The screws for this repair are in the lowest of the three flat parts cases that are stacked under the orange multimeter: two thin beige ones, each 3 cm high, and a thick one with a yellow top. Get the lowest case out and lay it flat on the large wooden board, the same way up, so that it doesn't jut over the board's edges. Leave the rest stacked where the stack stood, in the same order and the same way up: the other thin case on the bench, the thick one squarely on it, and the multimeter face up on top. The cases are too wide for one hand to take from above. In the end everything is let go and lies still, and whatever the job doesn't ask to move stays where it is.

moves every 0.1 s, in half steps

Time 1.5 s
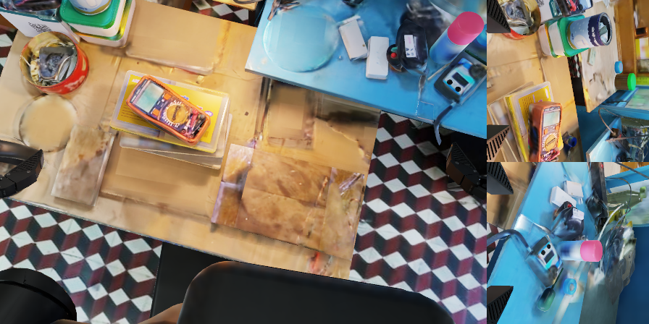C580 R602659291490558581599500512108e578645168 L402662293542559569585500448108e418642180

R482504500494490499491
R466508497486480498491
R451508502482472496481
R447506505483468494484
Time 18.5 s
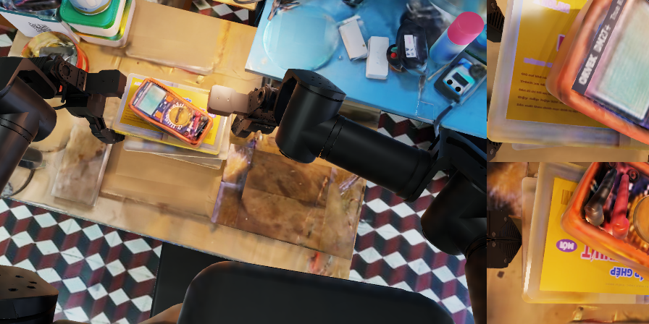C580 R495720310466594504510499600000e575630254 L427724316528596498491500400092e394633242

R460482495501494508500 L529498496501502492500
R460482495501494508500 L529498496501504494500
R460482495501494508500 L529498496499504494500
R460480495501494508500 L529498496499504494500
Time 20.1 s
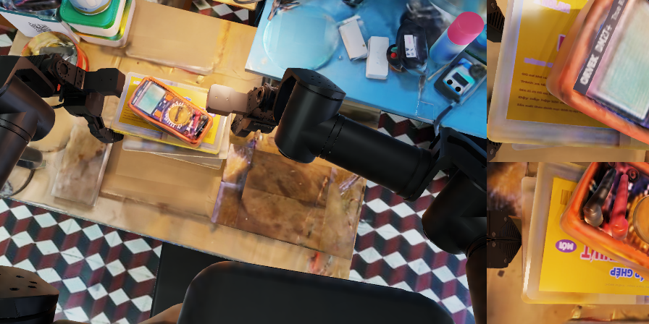C580 R495718310467594504510499600000e576629255 L427722316527596497492499400092e394633241

R456466498501494510500 L530488500501502492500
R456470496501494510500 L530492500501504492500
R454470498501494510500 L530490502503504492500
R454472498503494510500 L530490502503504492500
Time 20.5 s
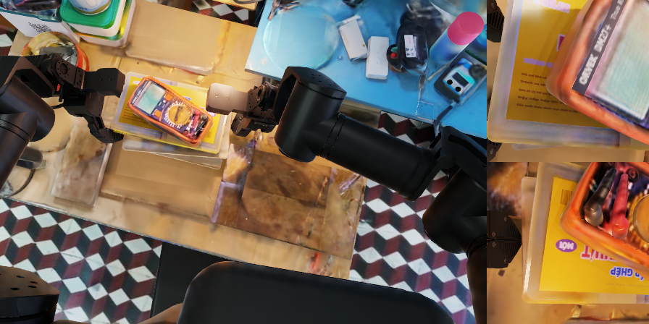C580 R495718310467594504510499600000e576629255 L427721316527596497492500400092e393633241

R454472498503494510500 L530490500501504492500
R454472496503494510500 L530490500501504492500
R454470496503494510500 L530490500501504492500
R449466489502494512500 L527486494501504492500
R444462480502494512500 L524480487501504494500
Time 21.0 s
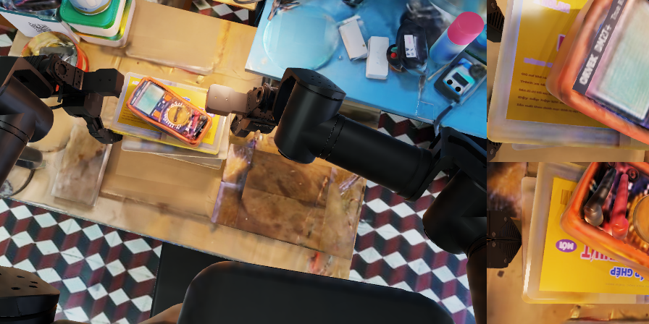C580 R494717309467594505510499599000e576629255 L427721315527596497492500400092e393632240

R441462474502496512500 L521480481501504494500
R439464470500496512500 L519482476501506494500
R439466470500494514500 L517484476501506494500
R439466472502496514500 L517486478501506494500
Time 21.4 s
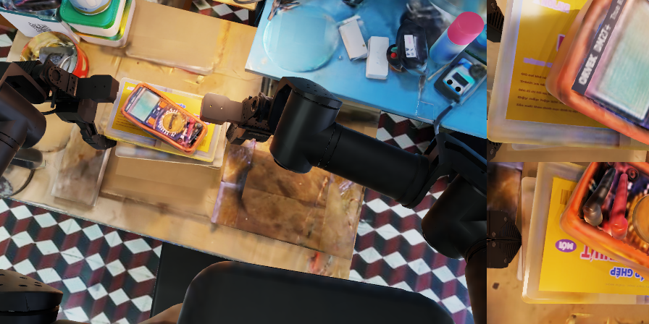C580 R491716304466594505511499599000e576631253 L424719311526597497490499400092e389630237

R441464472502496512500 L517486476501504494500
R441466472502496512500 L518488474501504494500
R441466472502496512500 L517488476501506494500
R439466470502496512500 L516490474501506494500
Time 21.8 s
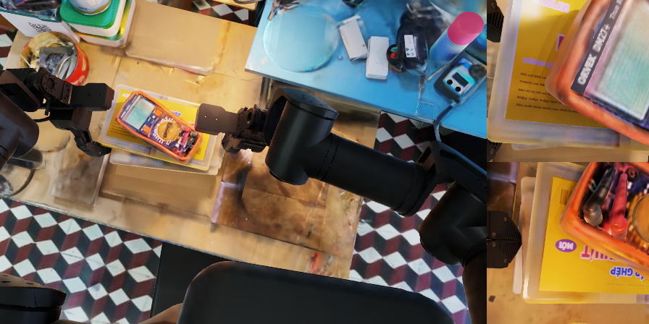C580 R489716299465594505513499599000e576633251 L422718307524597497489499401092e386627233

R439466472502496512500 L515490476501506494500
R439466472502496514500 L515490476501506494500
R439466472502496514500 L515490476501506494500
R441466472502496512500 L516490474501504494500
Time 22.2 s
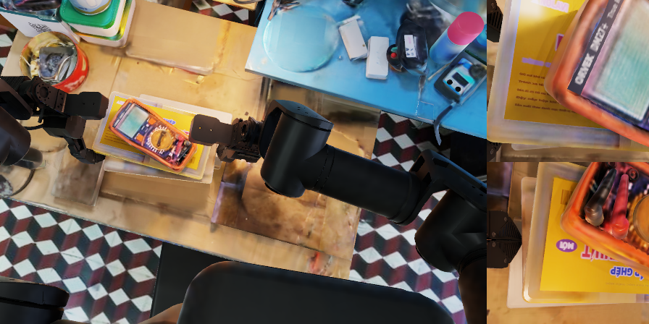C580 R486715294464593506514499599000e575636248 L419718303523597497488500401092e383624230

R441466472502496512500 L516490474501504494500
R439466472502496514500 L514490474501506494500
R441466474502496514500 L515492476501506494500
R441466474502496512500 L516492474501506494500
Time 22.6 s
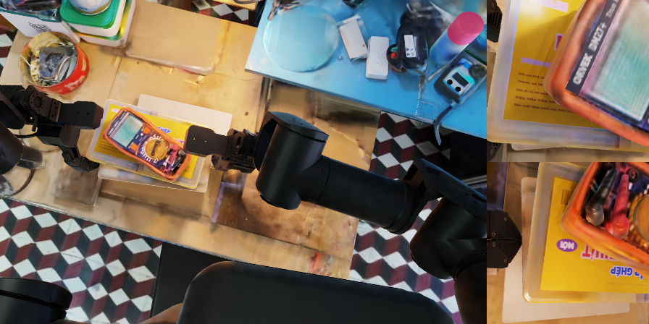C580 R483715289464593506515499599000e574638246 L416717298522598497487500401092e381621227

R441466474504496513500 L516492474501506494500
R441466474504496515500 L514492474501506494500
R443466474502498514500e490504497 L516492474501504494500
R443466474502498512500e488504498 L516492474501504494500
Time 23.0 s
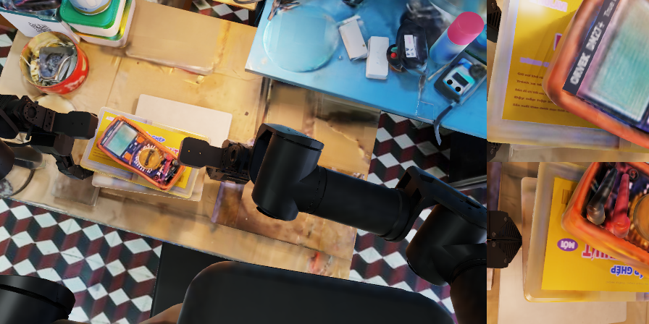C580 R480715284463592507517499599000e573640243 L413717294521598497486500401092e379618224

R443466476504496513500 L516492474501506494500
R441468472504496513500 L514492474499506496500
R443470470502496512500 L516492472499506496500
R443468474502496512500 L516492474501506494500
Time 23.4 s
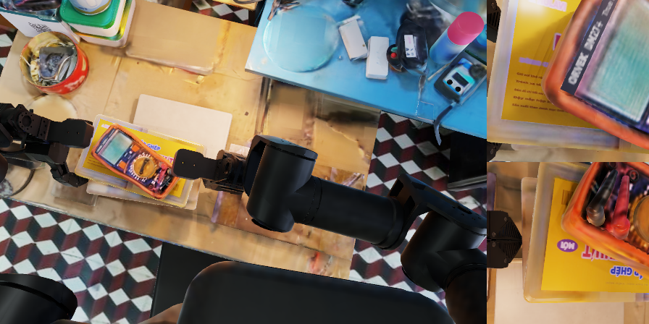C580 R478715279462592508517499599000e572642241 L410717290519598497485500401092e378616221

R441468474502498514500 L514494474501506494500
R441468474504498515500 L514494474501506496500
R443468474504498515500 L516494474501506496500
R443468476502498514500 L516496474501506494500
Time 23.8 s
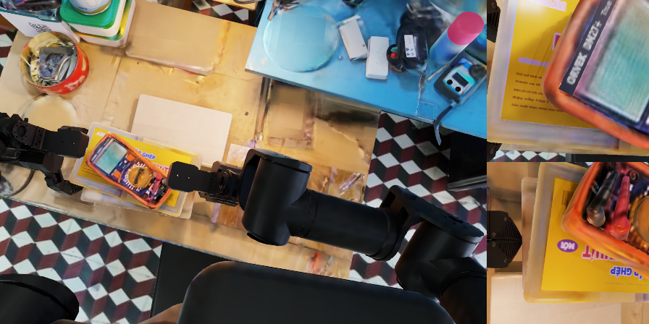C580 R475716273461592508518499598000e570645237 L408717285518598497483500401092e377614217

R441468474502498514500e484504496 L514496472501506494500
R443468476502498512500e484504498 L514496474501504496500
R442470478504498513500 L516496474501506496500
R442472478504498515500 L516496474501506494500
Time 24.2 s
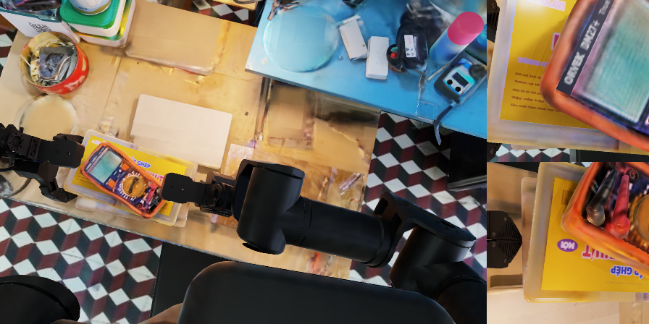C580 R472717268461592509520499598000e568646235 L405717281516599497482500402092e376613213

R443474474502498514500 L516496472499506494500
R442478478502498514500 L518498474499506496500
R444480482504498515500 L517500478501506496500
R446482485504498515500 L521500479501504494500
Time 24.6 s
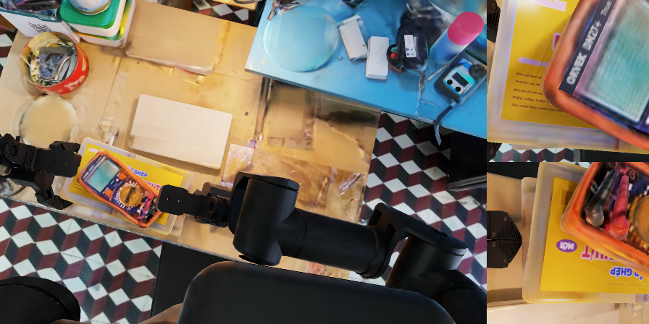C580 R470719264460591509520499598000e567648231 L403718277515599497481500402092e376612210

R449476491502498514500e491498505 L524498483501504492500
R450478495502498514500e492496511 L528498488501504492500
R451480502504498515500 L527500492501504494500
R452482500504498515500 L530500490499504494500
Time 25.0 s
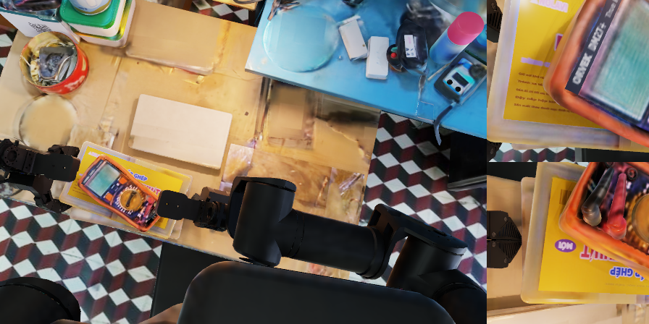C580 R469722262460591510521499598000e567648231 L402719276514599497481500402092e376612209

R452478498502498512500 L530500490499504494500
R454478500502498512500 L531500492499504492500
R451478504502498514500 L529500494501504494500
R451476504502498514500 L529500494501504494500
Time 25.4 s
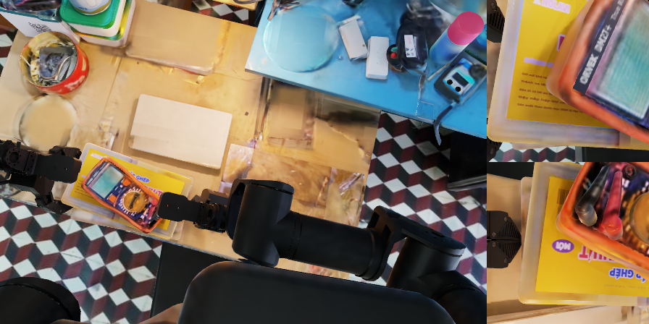C580 R469725262460591510521499598000e567648231 L402719276514599497481500402091e376612209

R451472504502498514500 L529500492499504494500
R451472502504498515500 L530500490499504492500
R451472504504498515500e496494512 L529500494499504494500
R451472504502496514500e498494514 L529500494499504494500
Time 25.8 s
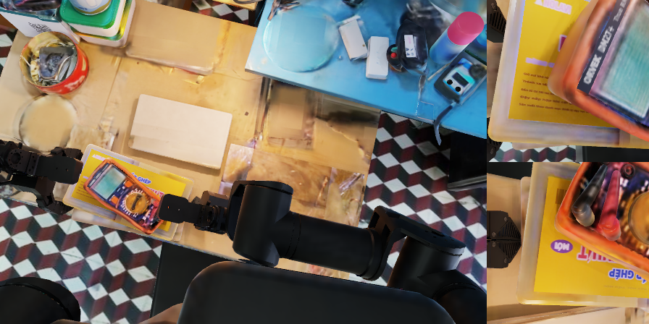C580 R469727261460591510521499598000e567648231 L402720275514599497481500402091e376612209

R453468508502496514500 L529498494499504492500
R453466508504498515500 L527498496501504492500
R457468506504498515500 L527498496499502494500
R459468505502498512500 L525498493499502494500
